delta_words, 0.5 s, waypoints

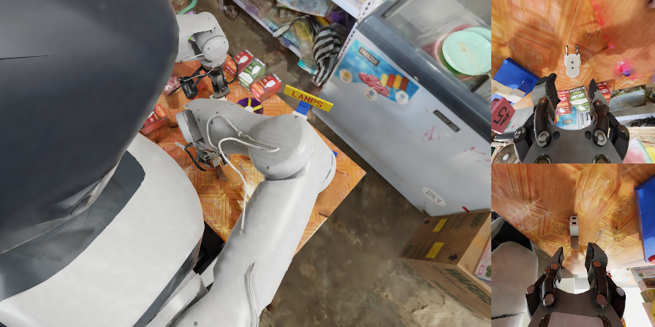R -92 836 248, 5 99 -12, 91 0 42, 42. L -93 826 518, 0 100 0, -46 0 89, 54. Camera 925, 1 96 28, 100 -1 0

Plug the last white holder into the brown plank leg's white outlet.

R right 1 down 55 near 5 ccw 1 L right 2 down 54 near 1 tipaway 0 close 1
